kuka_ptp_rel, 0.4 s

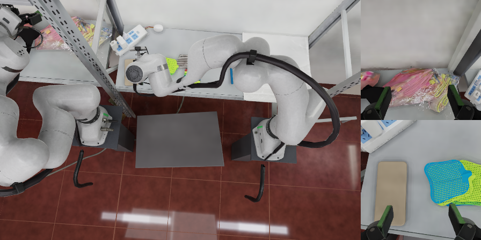R joints 56 46 26 -85 -60 127 103, 268 234 95, 48 9 -87, 17 -99 0, 90. L joints 8 -68 40 -171 4 158 41, 352 684 387, 84 -1 -55, 0 -100 1, 91. Camera -275 4 1257, 23 1 -97, 8 -100 1

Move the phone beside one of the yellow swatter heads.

R: PTP_REL {A1 4.85, A2 5.96, A3 -1.77, A4 8.97, A5 -0.78, A6 -2.80, A7 0.52}
